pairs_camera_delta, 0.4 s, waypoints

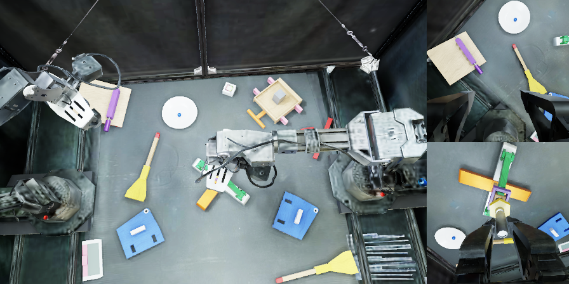R 18 71 818, 1 32 95, -30 91 -30, 16. L -315 -72 770, 16 14 98, 74 64 -22, 65. Camera 981, -1 -32 -95

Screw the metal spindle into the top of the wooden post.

R: position x=+0 y=+5 z=+13 rotation rx=+0.1 ry=+0.5 rz=+0.2 grip=-16 | L: position x=+0 y=+0 z=+0
